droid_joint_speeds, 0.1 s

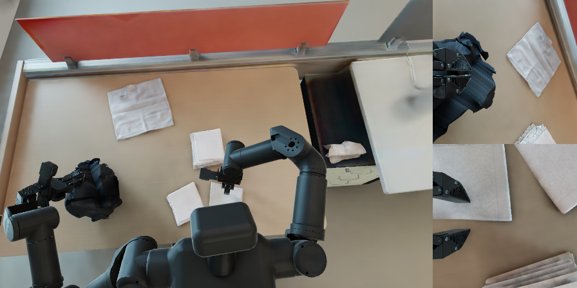R joints 84 -163 -53 -105 -105 51 -19, 313 -61 144, 1 0 -100, 97 -23 1, 45. L joints 37 53 56 -115 16 51 -69, 341 540 361, 54 -30 -79, -50 -87 -1, 9. Camera 47 8 1441, 34 -2 -94, -6 -100 0

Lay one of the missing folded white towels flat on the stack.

[0.09, 0.00, -0.02, 0.06, 0.09, 0.01, 0.02, 0.58, 0.00, 0.00, 0.00, 0.00, 0.00, 0.00, 0.00, 1.00]
